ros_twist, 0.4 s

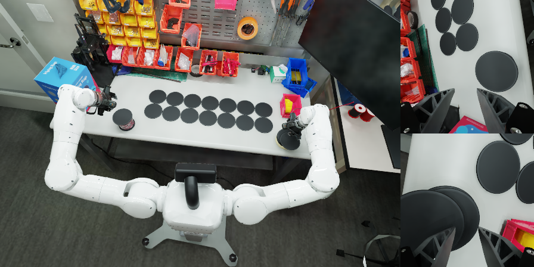R 463 -501 84, 25 3 -97, 95 20 25, 32. L 495 448 222, 50 -17 -85, -80 27 -53, 32. Camera -194 -13 1202, 48 1 -88, 5 -100 2

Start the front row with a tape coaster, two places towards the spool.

right_twist: {linear: {x: -0.138, y: -0.027, z: 0.025}, angular: {x: 0.14, y: -0.64, z: 0.01}}
right_gripper: {position: 0.032}
left_twist: {linear: {x: 0.000, y: 0.000, z: 0.000}, angular: {x: 0.00, y: 0.00, z: 0.00}}
left_gripper: {position: 0.032}
